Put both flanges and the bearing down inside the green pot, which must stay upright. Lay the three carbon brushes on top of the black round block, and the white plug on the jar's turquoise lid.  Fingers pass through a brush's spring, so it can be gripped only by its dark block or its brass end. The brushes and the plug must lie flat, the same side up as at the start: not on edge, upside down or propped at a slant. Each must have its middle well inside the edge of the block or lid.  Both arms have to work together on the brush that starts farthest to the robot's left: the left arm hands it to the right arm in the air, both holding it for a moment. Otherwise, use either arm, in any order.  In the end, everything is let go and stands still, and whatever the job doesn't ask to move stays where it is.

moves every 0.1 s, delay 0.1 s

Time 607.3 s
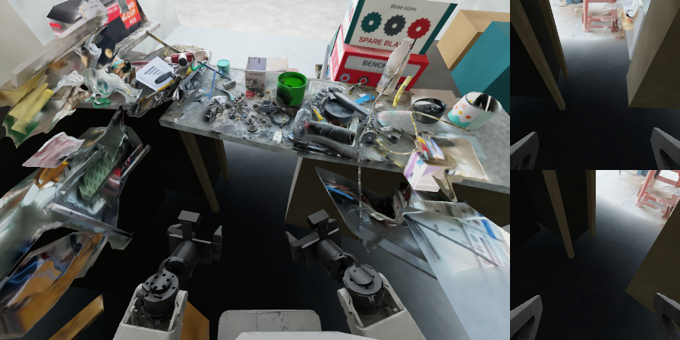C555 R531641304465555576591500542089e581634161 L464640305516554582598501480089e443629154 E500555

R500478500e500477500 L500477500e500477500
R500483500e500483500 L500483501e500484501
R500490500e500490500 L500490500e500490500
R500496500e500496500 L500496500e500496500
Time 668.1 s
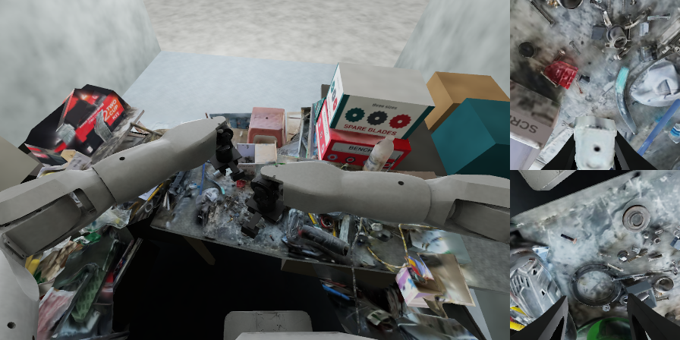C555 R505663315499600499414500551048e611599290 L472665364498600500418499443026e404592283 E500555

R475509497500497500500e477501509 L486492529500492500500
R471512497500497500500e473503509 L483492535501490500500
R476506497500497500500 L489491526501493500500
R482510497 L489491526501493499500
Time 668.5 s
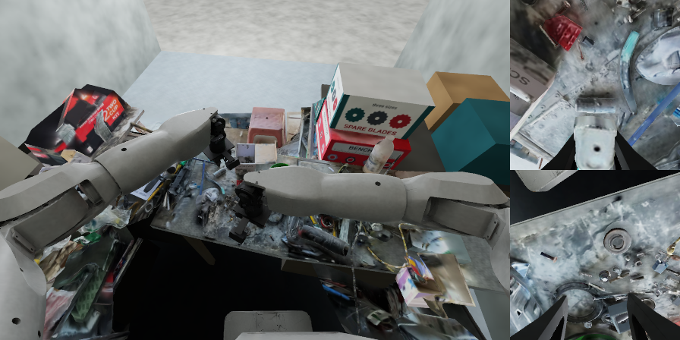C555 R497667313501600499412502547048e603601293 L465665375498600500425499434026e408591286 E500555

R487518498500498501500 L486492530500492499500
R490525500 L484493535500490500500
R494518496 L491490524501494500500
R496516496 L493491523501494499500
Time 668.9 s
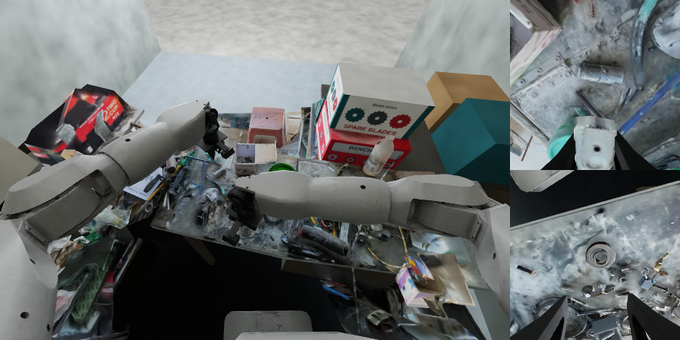C555 R494675313501600499411502546048e599604292 L459666384498600499433498425026e413590290 E500555

R496518498 L489495527500492499500
R497518500501499500500e494515489 L488496527500493500500
R499516498e495516488 L494500521501495500500
R499515494 L498504517501497499500
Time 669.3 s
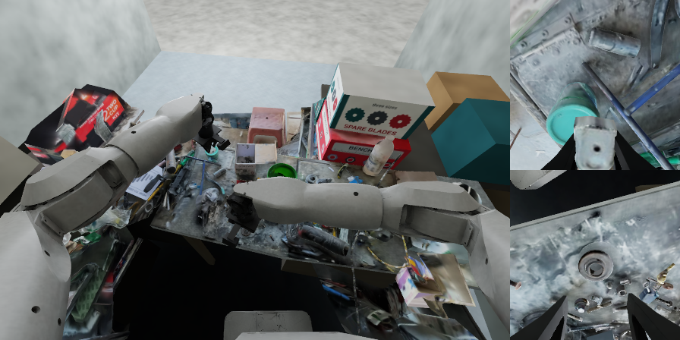C555 R493681314500600501411499545048e597608290 L454667393498600500441499419026e419590293 E500555

R499512496 L499507513500497499500
R499506499 L500503508
R499503500 L502502504
R499503500e497507494 L502503503
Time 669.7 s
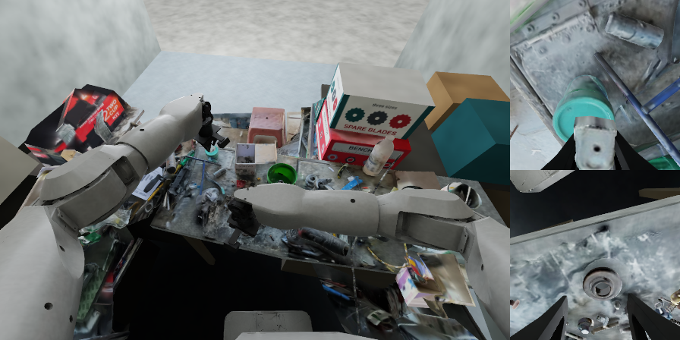C555 R493684313500600499411501545048e596611288 L453671396499600500443499418026e423591295 E500555

R499503501e497508493 L502503503
R499504498 L502503503
R499504496 L502502502
R499501498 L502503501
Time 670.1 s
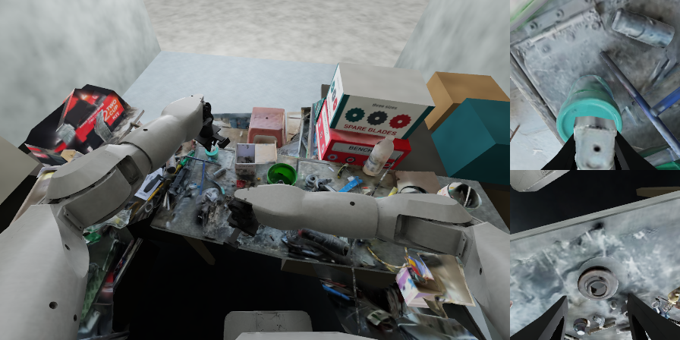C555 R493685313500600500411500545048e596613286 L453673397500600500444500417026e425591296 E500555

L502503500
L502502500
L502499501
L502497501
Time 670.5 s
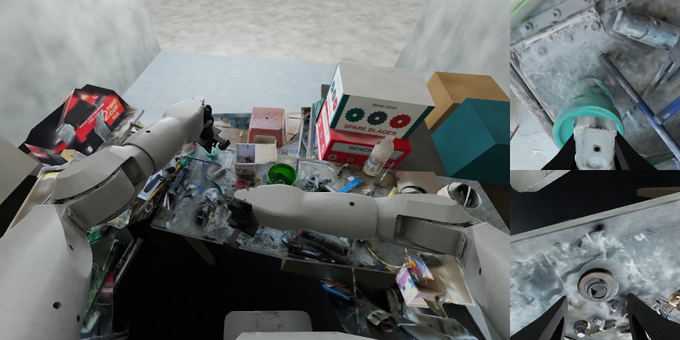C555 R492685313500600500411500545048e596613286 L453675397500600500443500417026e426592296 E500555

L502495501
L503495501
L502495501
L501495501
L501495501
L501496501
L501497501
L500497501
L500497501
L501497501
L501498500
L501498500
L500498501
L500497501
L501497501
L502497501
L501497501
L501498500
L501498500
L501498500
L500498501
L500498500
L501498500
R500502500 L501498500
R500505500
R500505500
R500505499 L500498501
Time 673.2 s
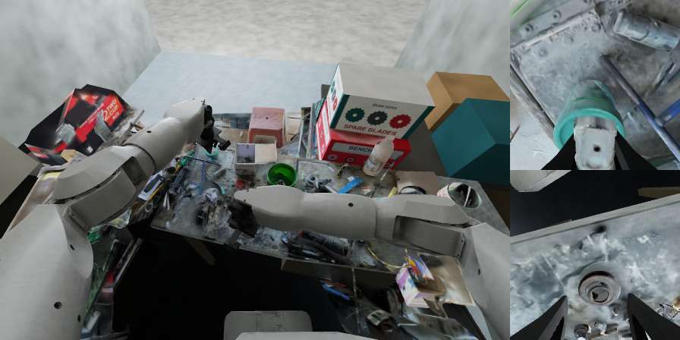C555 R493687313501600499411501545048e596613286 L453675397500600500443500418026e426592296 E500555

R499506500 L500498501
R500505500
R500505500e497506494
R500504500e497507493
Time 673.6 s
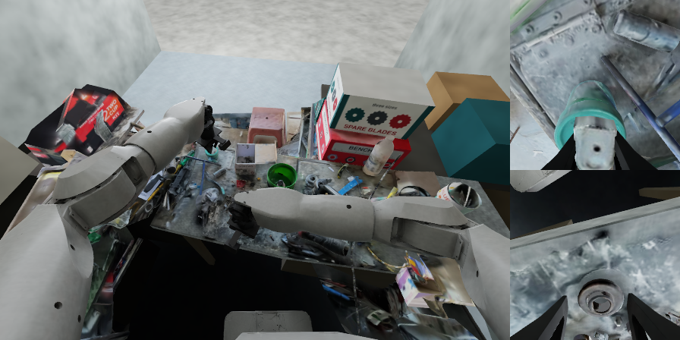C555 R493690313500600500411500545048e595614285 L453675397500600500443500418026e427592296 E500555

R499503499
R499501499
hold
hold
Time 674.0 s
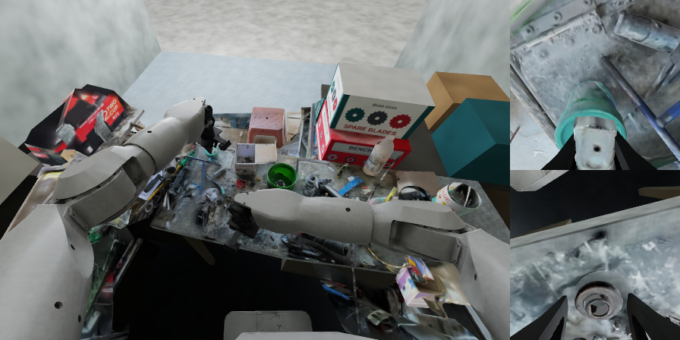C555 R492690313500600500411500545048e595616284 L453675397500600500443500418026e427592296 E500555

R501500499499500500495
R501500499499500500495
R500500500500501500492
R499500501500501500492
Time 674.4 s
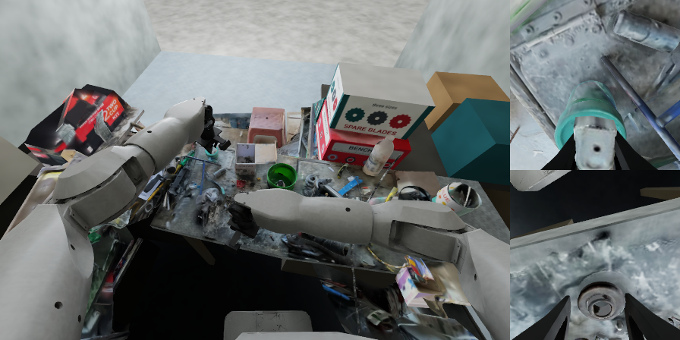C555 R493691313501600499411502545041e595616284 L453675397500600500443500418026e427592296 E500555

R499500500500500501492
R497500501500500501492
R497500501501500501492
R498500501501500501495
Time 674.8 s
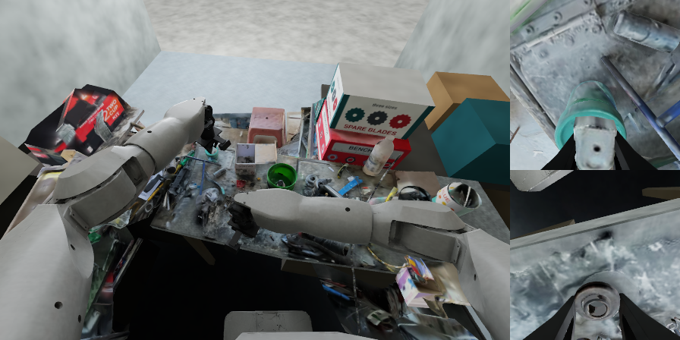C555 R493691313502600499411502545034e595616284 L453675397500600500443500418026e427592296 E500555

R498500500500500502495
R497500500500500502506
R497499501
R497498501
R498498501
R500500500500500500500
hold
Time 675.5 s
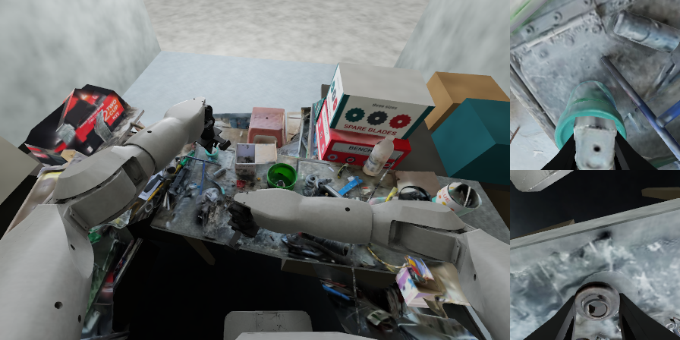C555 R493691313502600499411502545034e595616284 L453675397500600500443500418026e427592296 E500555

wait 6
R500492500 L501499502
R500484500 L502499504
R500470500 L502499503500500500514
R499459502 L502498501500500500512
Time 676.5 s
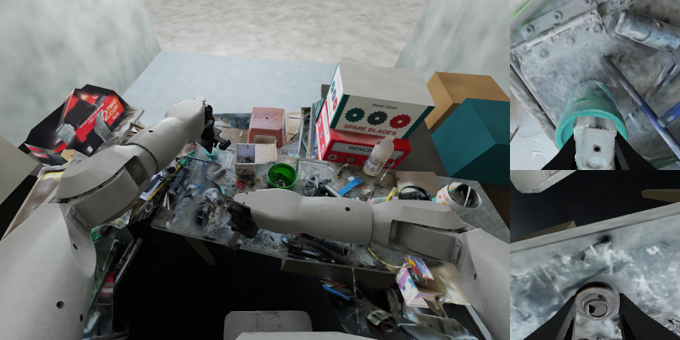C555 R493688311502600497410503544034e595615285 L454675398500600499443499418029e428592296 E500555

R499465506 L501498500500500500508
R501465510 L500492500
R505463509 L500486501
R506465508e510475516 L500484501
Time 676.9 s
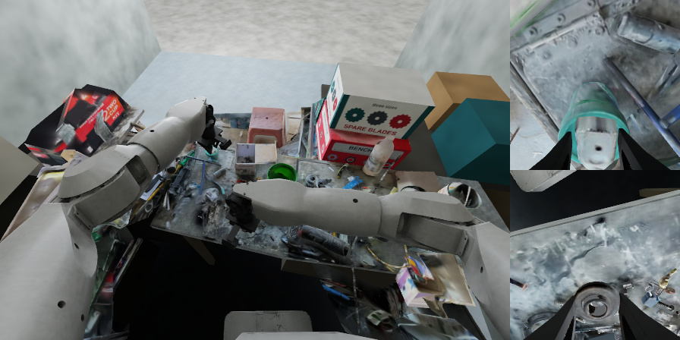C555 R494676312502600497410503544034e597610288 L455674397500600499442499418036e427592296 E500555

R511465520501502501500e513471518 L499474496502503500495
R517463533502503501500 L499465490502506500495
R522471538502503500500 L499473482503511500492
R524483535502503500500 L501483478504515500492
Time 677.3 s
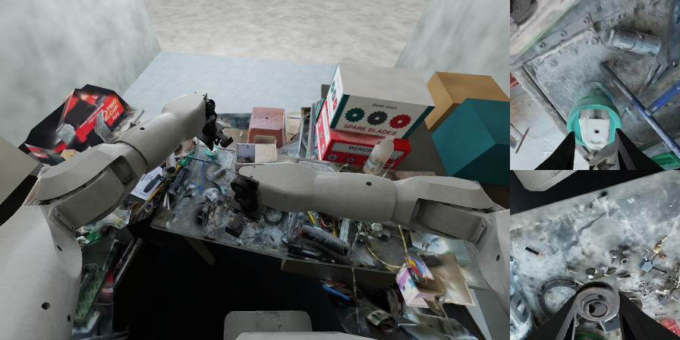C555 R499664322500600499412501547034e602602292 L457664394500600502435501424029e419589294 E500555

R517491523e512481507 L500493480503512501492
R517494522500502500500e511481507 L501499478503512501494
R520493529501502500500 L503502473503516501500
R513489527502502501500 L504502477501512500500
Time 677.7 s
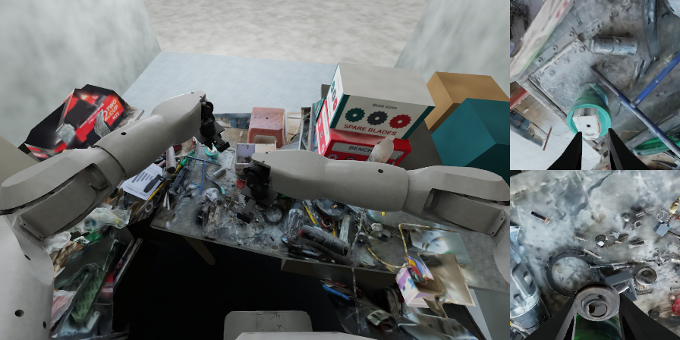C555 R506665330501600498413502549034e606597294 L460661386500600508420505440019e409588288 E500555

R516492526501503500500 L501502476502512500500
R518494528 L503501473504516500500
R521494531501503500500e508486504 L506499467504520500500
R521493531501503500500e508485504 L504501465503519501500e476502478
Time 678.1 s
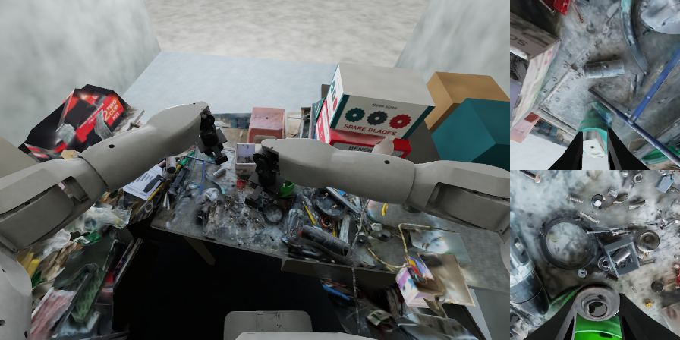C555 R512665340501600498415501552034e609595295 L462661377502599513409507459019e401587282 E500555

R522491533501503500500 L505501465503519501500e478502478
R519492531 L507503464503519500500
R517493527501502501500 L506502465503520500500
R516493525501502501500 L505500466504519501500
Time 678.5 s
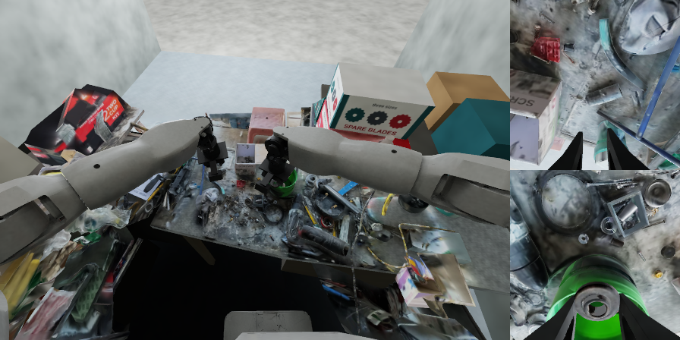C555 R520665352501600499416501554034e611592295 L466661364506598517401508487019e393587275 E500555

R515495524501502500500 L505500466504519501500
R515498524501502500500 L506500466504519500500
R510504519 L506501465503519500500
R507509514500501500500 L505501465503519501500
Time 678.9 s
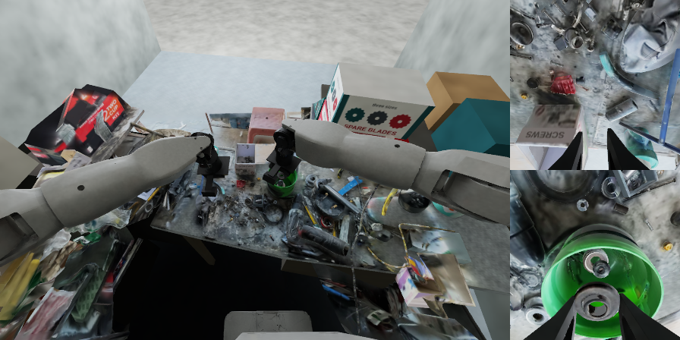C555 R527666360501600499418501557034e611591296 L470661352511597522401507515019e386586269 E500555

R503512507 L506500466503519501500
R498514503 L507500466504520501500e485484489
R497515499 L506501466504520500500e485482491
R497514499 L505498469504519501500
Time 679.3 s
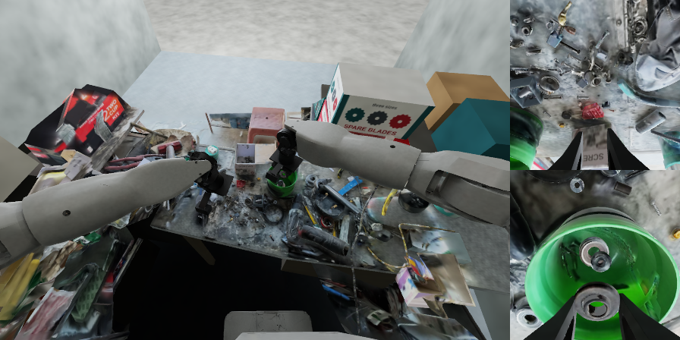C555 R528673363500600499418501558034e609593295 L474666336516597521410506544019e381583263 E500555

R498511500 L505497477506517500500
R498510501 L507506473505518500500
R497508500 L505521472502515501500
R497506500 L503528477501511501500
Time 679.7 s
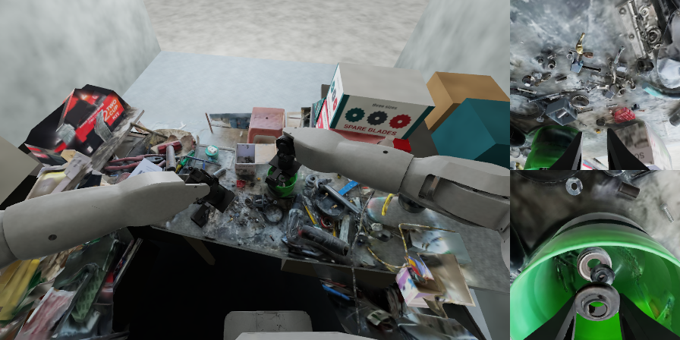C555 R528679363501600499418501558034e608595295 L477666328521595525424500565019e378581260 E500555

R498502500 L503522485501507500500
R498500501 L501520492500503499500
R498500501 L502519497
R498500502 L502518499500501500500
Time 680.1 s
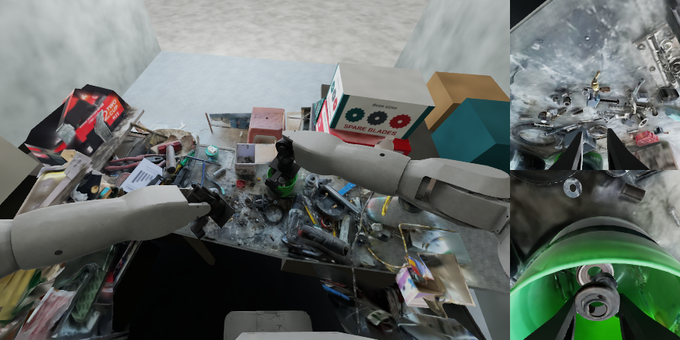C555 R528681363500600499418501558034e607596294 L477675324523594524428500570019e378584259 E500555

R497499501 L502513497e504512495
R497498500 L502511496e503512494
R497497501 L500513494
R498497501 L500514493
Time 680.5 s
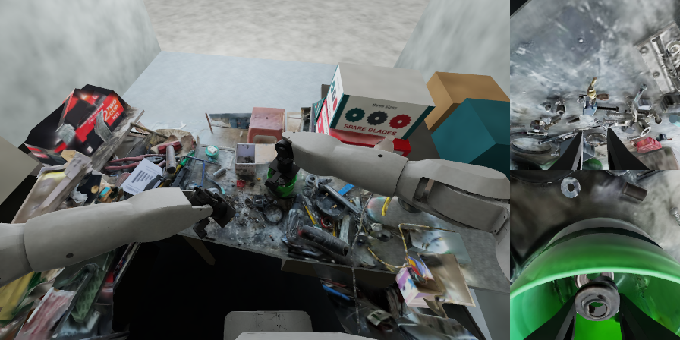C555 R528682362500600499418501558034e606597294 L477680324522595524429499570019e379587258 E500555

R498498501 L502508498
R498498501 L502506499
R498497501 L501507498
R498497501 L501508497
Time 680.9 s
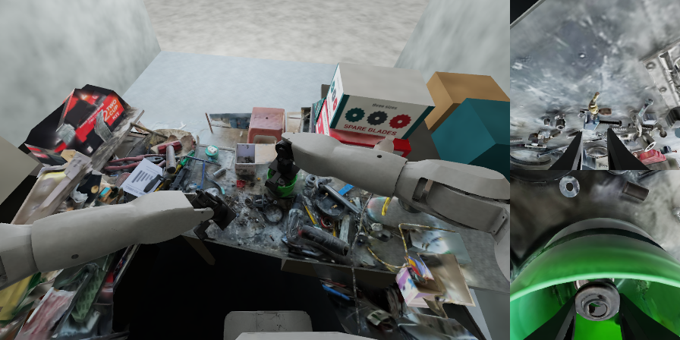C555 R528683362501600499418501558034e606597294 L477683324523594524429499570019e380588258 E500555

R498497501 L501506497
R498496501 L501503498e501505496
R498496500 L501500499e500504496
R498495501 L500502496
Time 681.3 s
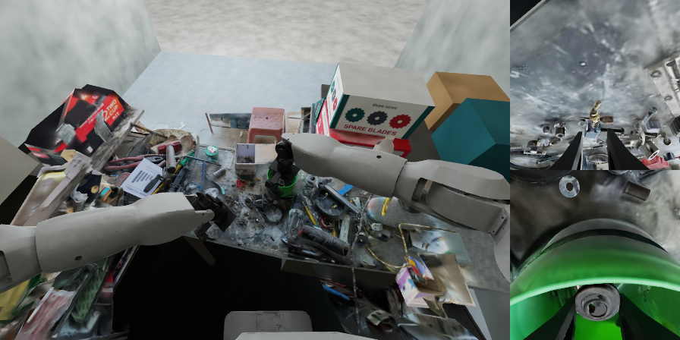C555 R528684363501600499418501558034e606597294 L477684325523594524429499570019e381589258 E500555

R499496500 L500502496
R499496500 L500501497
R499496501 L500500497
R499496501 L500500497
R499496500 L500500497
R498496500 L500500497
R499496501 L500500498
R499496501
R499496501
R499496500
R498496500
R499497501
R499497501
R499496500
R499496500
R499497501
R499497501
R499497501
R499497500
R499496500
R499497500
R500497501
R500497501 L499502498
R499497501 L498506497
R500497501 L498507498
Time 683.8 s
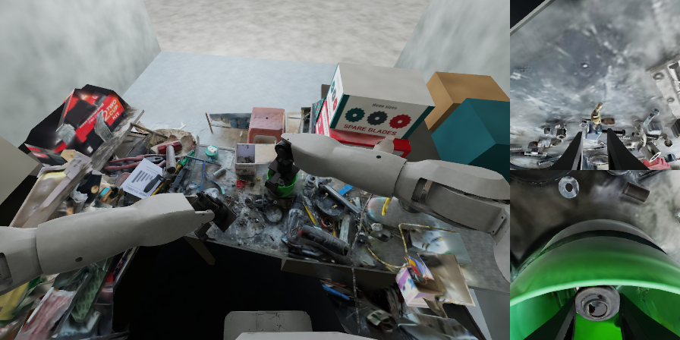C555 R528684362501600499418501557034e606597294 L477686323523595523429500570019e381590257 E500555

R500497501 L499508501
R500497501 L501509503
R500497501 L502508503
R500497500 L502508501
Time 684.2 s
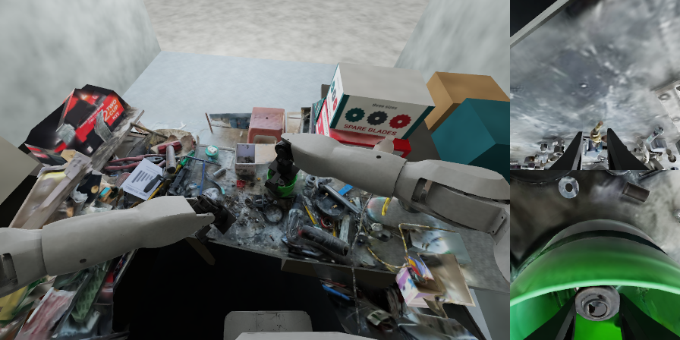C555 R528684363501600499418501557034e606597294 L477690323523595523429500570019e381591257 E500555

R500497501 L501508502
R500498500 L501505502e502506496
R499498500 L500502501e500504495
R500498500 L500505501e502506496
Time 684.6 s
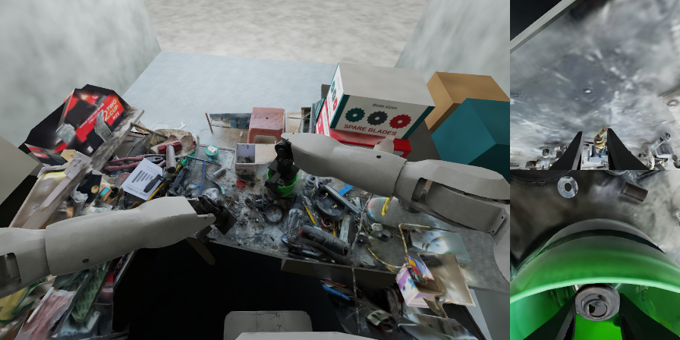C555 R528683363501600499418501557034e606597294 L478690323524594523429501571019e382592257 E500555

R500498500 L499506499
R500498500 L500503498500500500495
R500498500 L500502497500500500495
R500498500 L500502496500500500493
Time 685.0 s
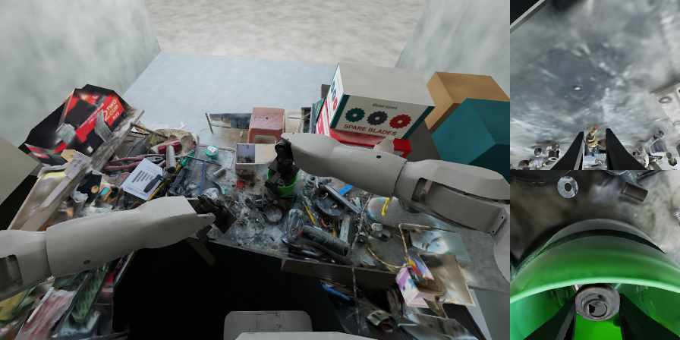C555 R528683363501600499418501557034e606597294 L477690325523594525429499570014e382593257 E500555

R500498500 L500503496500500500494
R499498500 L501502496499500499495
R499498500 L502502495499500499495
L502502495499500499495
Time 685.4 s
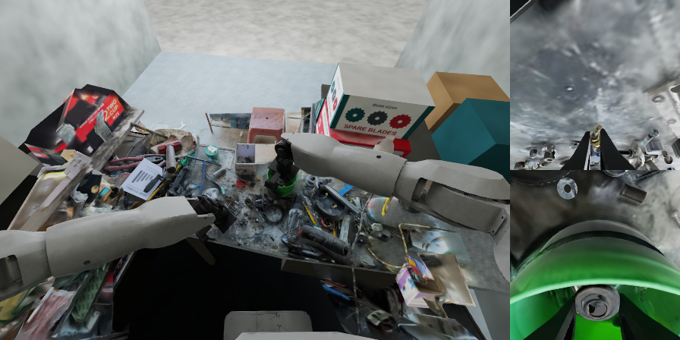C555 R528683363500600499418501557034e606597294 L476690325522594526429497570007e382593257 E500555

L502502495498500499495
L502503495498500499506
L501502495
L501502495
L501501494
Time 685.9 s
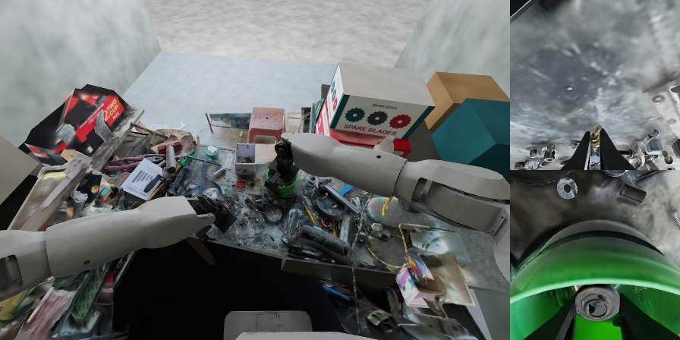C555 R528683363500600499418501557034e606597294 L476690325522594526429497570007e382593257 E500555

L500500500500500500500
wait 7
R500499500500501500514 L500493499
R500499500500501500507 L500485499
R500490500 L499471500
